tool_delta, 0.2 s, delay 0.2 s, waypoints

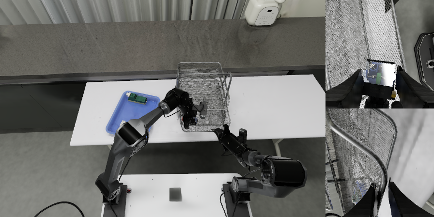R 269 860 442, -32 47 82, 15 88 -45, 12. L 135 794 474, 37 93 4, -20 12 -97, 36. Camera 956, -2 83 56, 100 2 0

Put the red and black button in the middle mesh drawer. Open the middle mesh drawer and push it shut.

R499505498498499498488 L513491530505502498464
